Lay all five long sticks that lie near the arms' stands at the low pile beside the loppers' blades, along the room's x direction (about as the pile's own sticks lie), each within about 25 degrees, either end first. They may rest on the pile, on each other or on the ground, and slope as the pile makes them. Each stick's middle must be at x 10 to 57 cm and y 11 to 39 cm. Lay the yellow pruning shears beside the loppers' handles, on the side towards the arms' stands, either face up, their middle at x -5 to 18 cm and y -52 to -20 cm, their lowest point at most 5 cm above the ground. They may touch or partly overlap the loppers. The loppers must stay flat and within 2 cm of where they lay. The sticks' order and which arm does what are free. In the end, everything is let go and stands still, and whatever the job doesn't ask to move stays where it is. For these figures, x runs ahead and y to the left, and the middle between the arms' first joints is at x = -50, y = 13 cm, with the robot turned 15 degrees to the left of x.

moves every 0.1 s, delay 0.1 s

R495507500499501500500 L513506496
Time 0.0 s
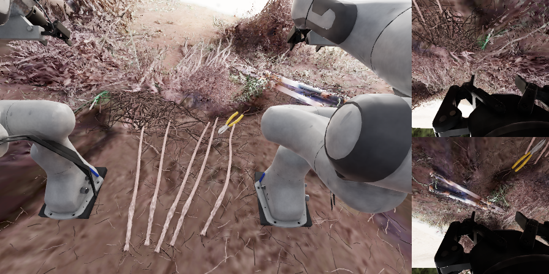C550 R589602435501588547400497507088e567555286 L368601443502588547400500506087e374555293

R489514501499502500500 L527511492
R486517501499503501500 L534513490
R483520503499504501500 L542514488500500499500
R481521504499505502500 L544515486
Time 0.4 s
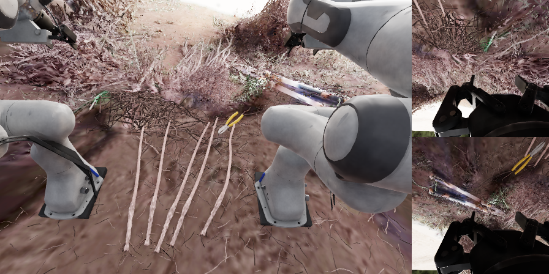C550 R587606434502589545400498508088e566555286 L374604441502589545400499507087e374556292

R479522505499505502500 L545516486
R478523505499506502500 L546517485501500499500
R478523506499506502500 L546517485
R478523506499506502500 L545516486
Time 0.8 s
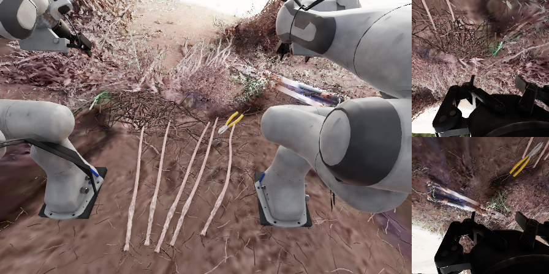C550 R582613434504590543401498513088e565555287 L387610438502590544400499508087e372559290

R479524506498507502500 L545516486501500499500
R478524506498507503500 L544517485
R479524506497508503500 L544517486
R478524507497508503500 L544518485
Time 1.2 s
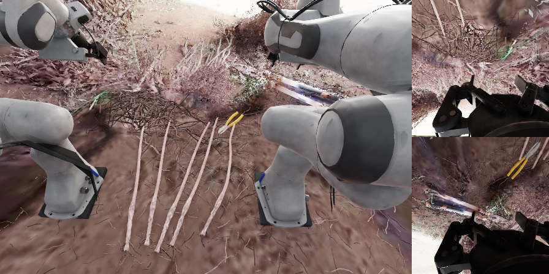C550 R577620434506591540402498519088e564553289 L399615433502590543400498509087e369561289

R478524507497508503500 L544518485501500498500
R478524507497508503500 L543518485
R478525506497508503500 L544519485500500498500
R477526506497508503500 L545520485
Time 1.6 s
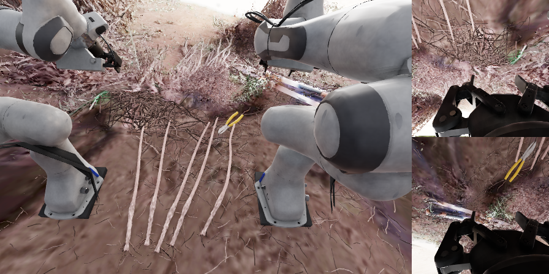C550 R572626434507593536404497526088e563550292 L410620429503590543400498509087e366562289

R477525506497508503500 L545521486499500499500
R477526506496508503500 L545521485499500499491
R477526506496509503500 L546522485498500499491
R477525506496509503500 L546521484498501499493
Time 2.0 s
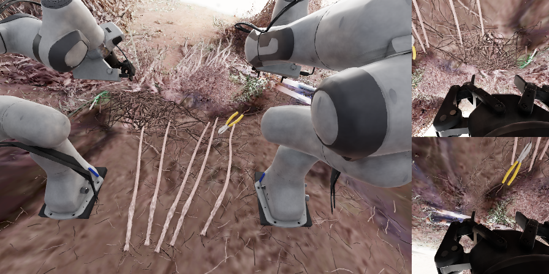C550 R566634434509594532406497535088e562545297 L423626424503590543401498510082e363559292

R476525507496509503495 L548521484498501499494e512476519
R475525507496509503495 L549521483498501499494e515476520
R475524508496508504500 L549520483498500499495
R475524508496508504500 L549520482498500498494
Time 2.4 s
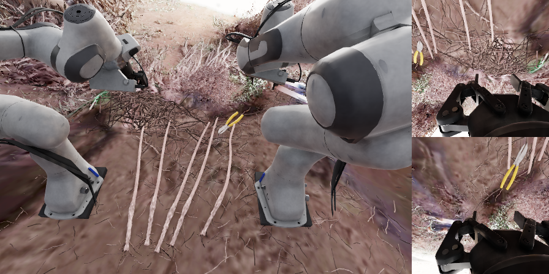C550 R560642434511596527409498542083e561541304 L435633419503591542401498512072e365554296

R475524509496509504500 L550521481497500498494
R476523509496509504500 L549522480497500498500
R477524509496509503500 L550522479497501498494
R478525509496508503500 L550523479497501498494
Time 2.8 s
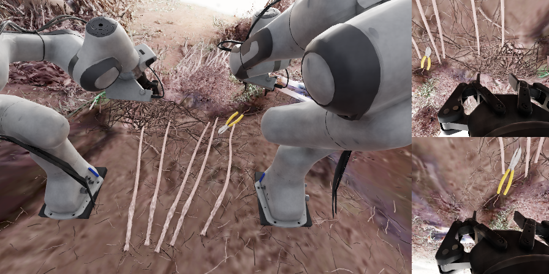C550 R554649434511597523413498549083e560536312 L446639414503591541401498512065e370548301

R479525510496508503500 L549522479497500498500
R480526510496508503500 L548523480496500498495
R480527510496508504500 L548523480496500498495
R480527510496508504500 L547522481496499498500e537486522
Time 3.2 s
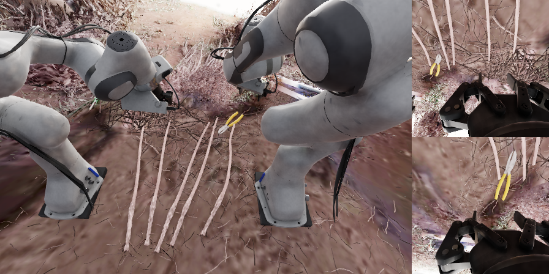C550 R549656434512598518416500555083e558533322 L458645407503592540401497514056e376543306

R481528511497508503500 L548523480497499498493e538488521
R481528511497507503500 L548523480497499498493
R482528511497507503500 L547522479497500498495
R484529511497506502500 L547522479497500498500
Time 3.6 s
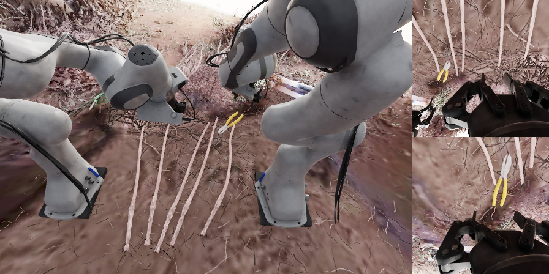C550 R545663435511598515420500560083e557531331 L469651402503592538401497515047e384541310

R485530511498505502500 L547522479497500498500
R485530511498504502500 L546521480498500498500
R485531511498503503500 L546521479
R485531511499502503500 L546521478498500498500
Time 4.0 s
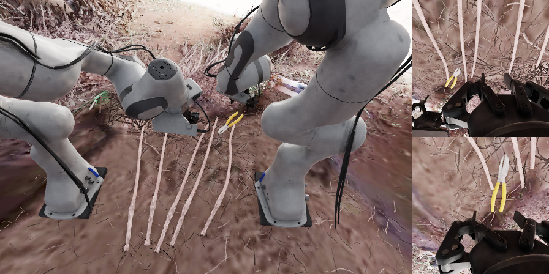C550 R542671435512598513423501563083e556529343 L480658396504593537401498516047e394540315

R486531511499502503500 L545521478
R487532511499502503500 L545520478
R487533511499502504500 L545520478498500498500
R486532512499502505500 L544519479
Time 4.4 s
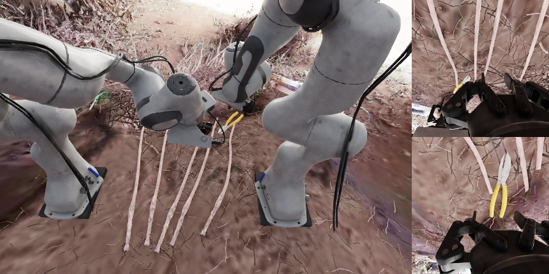C550 R540681437514598513423503563083e560530360 L493666388504594535401498516047e405541318

R487524510498502506500 L544519479
R489515509498503506500 L544520479
R493508508499502504500 L543521480
R496502507 L542523479
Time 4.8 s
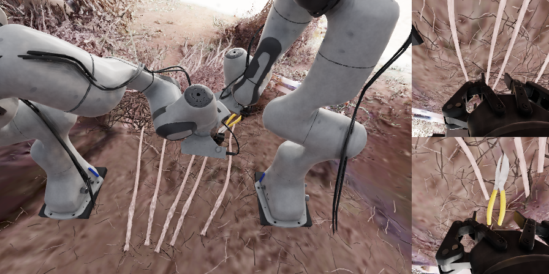C550 R537687438511599511423501564083e569532373 L504672381505594533402500517047e413545319

R499500506 L541525479
R500500505 L539524480
R500500504 L530519487
R501501503 L527517489
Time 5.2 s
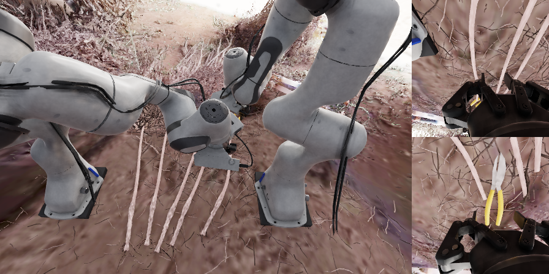C550 R536687439510599511424500564083e570533375 L513677375507594533402501518047e420551316

L524515490
L522513490
L520512491
L518511492
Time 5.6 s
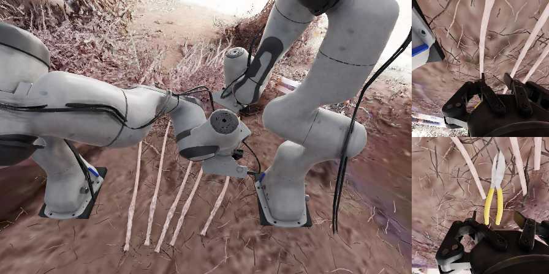C550 R537688440510599512424500565083e571533376 L519682371506594534402500518047e425557313

L516510492
L515509493
L514508493
L513508493
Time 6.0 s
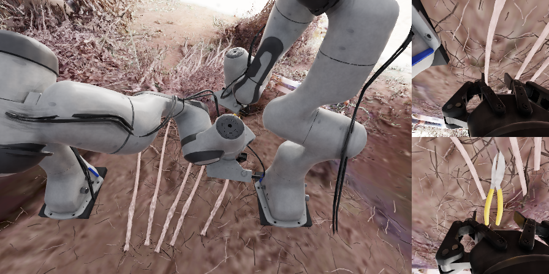C550 R537688440509599511424500565083e571533376 L523684369506594535402500518047e427560312

L512507494
L510506495
L508505496
L507504497
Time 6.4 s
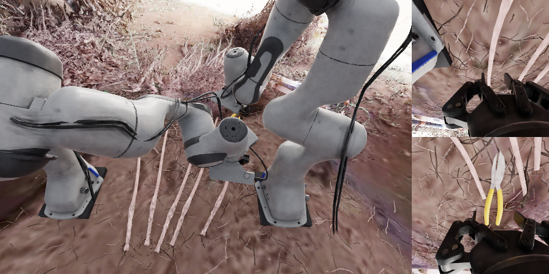C550 R537688440509599511424500565083e571533376 L524685368506593535402500518047e428561312

L506504497
L505503498
L503502499
hold
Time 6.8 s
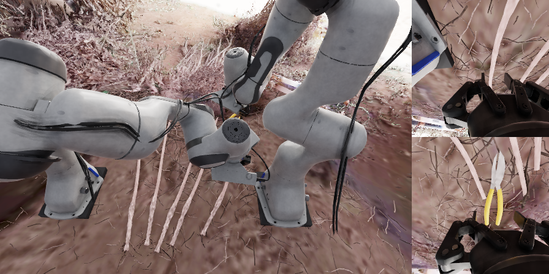C550 R537688440509599511424500565083e571533376 L526686368506594534401500516047e429562312

hold
hold
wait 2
R500502500 L500502500500501500500
R499505500 L501505500
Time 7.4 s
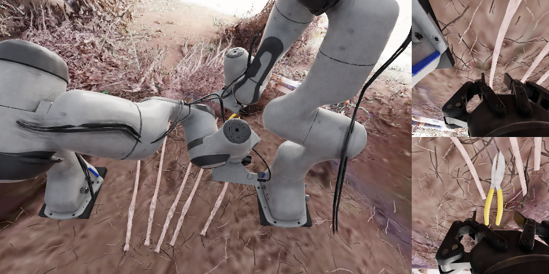C550 R537688440509599512424500565083e571533376 L526686368505594534401500516047e429563312

R499506500 L501506501500502500500
R497509499 L502507502
R495510499 L504508503500503500500
R494510499 L505507503500503499500
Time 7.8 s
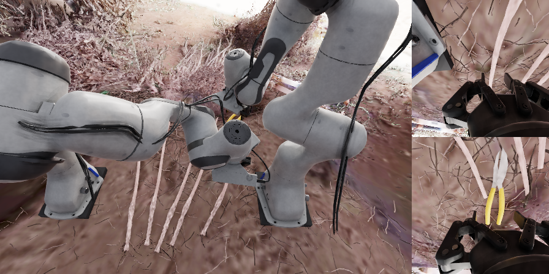C550 R538688440510599513423500564083e572533377 L526687367505594534401499516047e430563312

R494511499 L505507503500504499500
R494511499 L506507504500505499500
R495510500 L506506503501505499500
R495511500 L506507503501504499500
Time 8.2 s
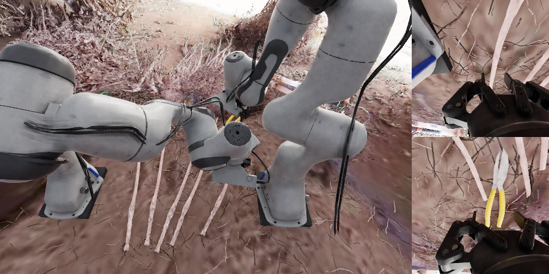C550 R537691439510599513423499564083e573534380 L526690368504594533401499516047e431564312

R496512500 L506508503501503498500
R496511500 L505507502501503498500
R496511499 L505507503501503498500
R496512499 L505507503501503498500
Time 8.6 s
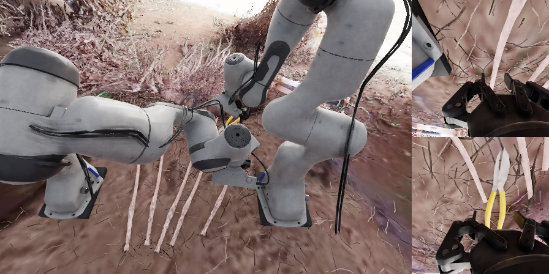C550 R537693440510599513423499564083e574536383 L526692368504594533401498517047e432566312

R496510500 L505506503501503498500
R497511500 L505507503501504498500
R497512500 L505507503500504498500
R497511500 L505506503500503498500
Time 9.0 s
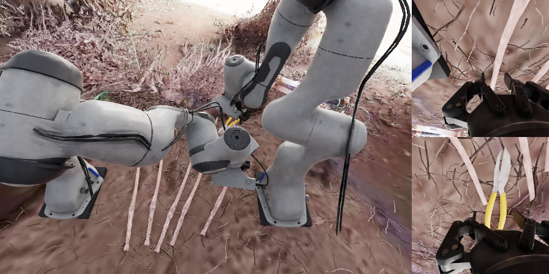C550 R537695440509599513423499564083e575537385 L526694368504594533401498517047e433567312

R497512499 L505506503501503499500
R497512500 L505507503501503499500
R497511500 L505506502501503498500
R497512500 L505507502501503498500
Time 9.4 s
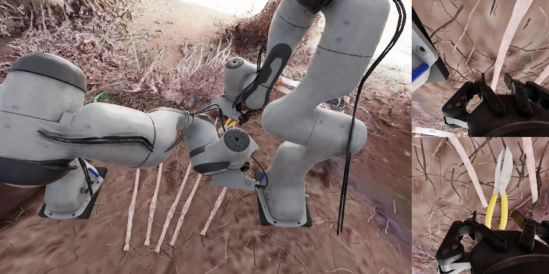C550 R537697439509599513424499564083e576539388 L526696368504594533401498517047e434568312

R497512500 L504509502501503498500
R500500500500500500500 L500500500500500500500
R500500500
hold
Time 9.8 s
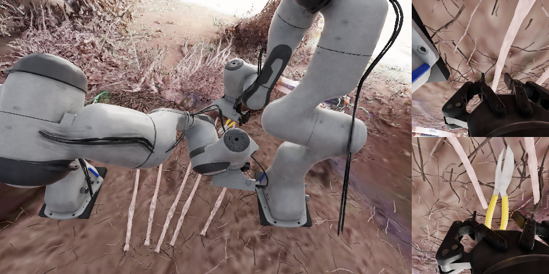C550 R537698440509599513423499564083e576540389 L526697368505594533401499517047e434568312

hold
R500502500
R499504500
R499506500
R498508500
R500500500
R500500500500500500500
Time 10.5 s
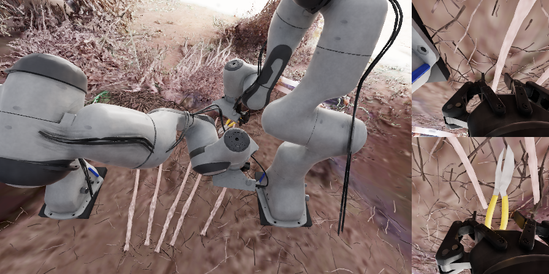C550 R537698440510599513423499564083e576540389 L526697368505594533401499516047e434568312

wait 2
R498494499499500500500 L498497501501502500500
R496489498497500500500 L496495501501504499500
R496489498498500500460 L496495501501504499500
R498490498499499500460 L496495501501503499500
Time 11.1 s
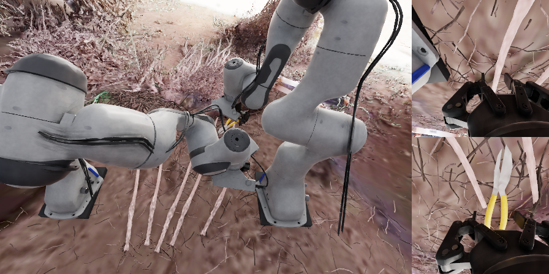C550 R536697440509599512424499565081e576539389 L526697368504594533402498518047e434568312

R501493497499499499460 L497495502
R503496495499499499460 L498495502
R503497493499499499460 L498495502
R502498493499499500460 L498495502
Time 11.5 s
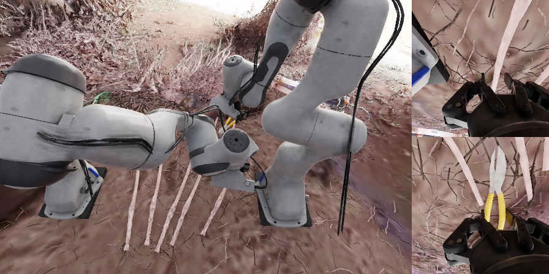C550 R535696441509599512424499565050e575538387 L526696367504594533402498519047e434568312

R502498494499500500460 L499495502
R502498496499500500460 L499496501
R501498498500500500460 L499496499
R500498500 L499497498
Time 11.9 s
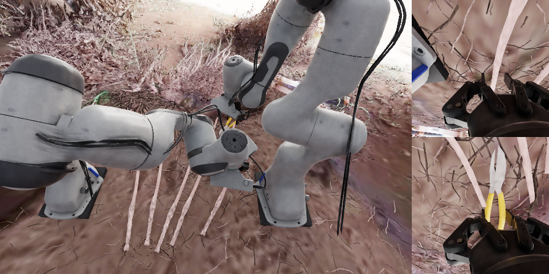C550 R536696439509599511424500564049e575538386 L526696368506594534402499520047e433568311

R499498502 L500498498
R499498503 L500498499
R499499502
R500485503
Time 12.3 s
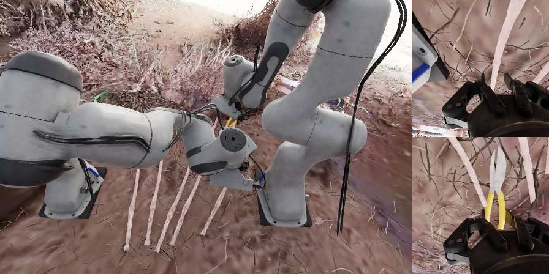C550 R536695439510599511423500564049e575538386 L525695368506594534402499520047e433567311

R500470503
R502464504
R516461505502499498490 L501501501501500500460
R530464504503498497490 L501501500501500500460
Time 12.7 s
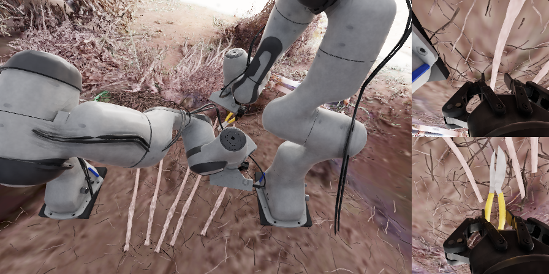C550 R535690440507599509424500565049e573535380 L525695368506594533402499520047e433567312

R536469504503498497490 L501501500501500500460
R543478505503498497490 L501501500501500500466
R546486506503499498490 L501501500501500500475
R546493507 L501501500501500500485
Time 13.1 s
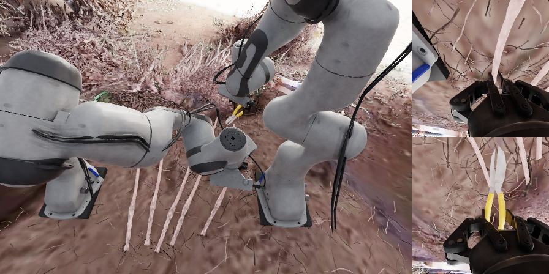C550 R543681441509599509424501565049e564530364 L525695368506594533402499520016e433567312

R546497508 L500501501500500500489
R545499508 L500501501500500500490
R543500509 L500501501500500500490
R541500509 L498487502
